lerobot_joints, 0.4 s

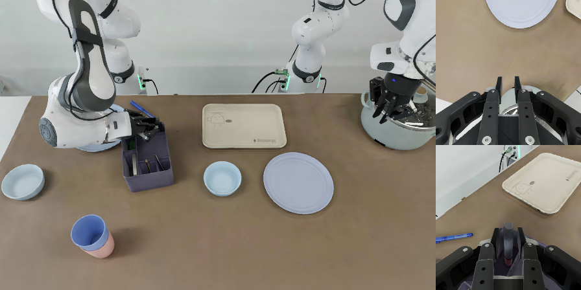R joints -3 11 7 -118 39 89 -138, 409 -202 125, -56 59 -59, 75 66 -6, 28. L joints 30 -7 -32 -105 0 99 66, 529 424 290, -1 7 -100, -90 -44 -2, 21. Camera 1041 -33 886, -58 3 -81, 3 100 2
{"right_j1.pos": -2.7, "right_j2.pos": 11.3, "right_j3.pos": 6.8, "right_j4.pos": -117.9, "right_j5.pos": 38.6, "right_j6.pos": 89.1, "right_j7.pos": -137.8, "right_grip.pos": 32, "left_j1.pos": 30.4, "left_j2.pos": -6.9, "left_j3.pos": -32.4, "left_j4.pos": -105.2, "left_j5.pos": -0.1, "left_j6.pos": 99.2, "left_j7.pos": 65.7, "left_grip.pos": 24}

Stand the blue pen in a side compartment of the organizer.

{"right_j1.pos": -3.6, "right_j2.pos": 9.8, "right_j3.pos": 6.3, "right_j4.pos": -115.0, "right_j5.pos": 38.0, "right_j6.pos": 85.3, "right_j7.pos": -135.6, "right_grip.pos": 33, "left_j1.pos": 30.4, "left_j2.pos": -6.9, "left_j3.pos": -32.4, "left_j4.pos": -105.2, "left_j5.pos": -0.1, "left_j6.pos": 99.2, "left_j7.pos": 65.7, "left_grip.pos": 24}
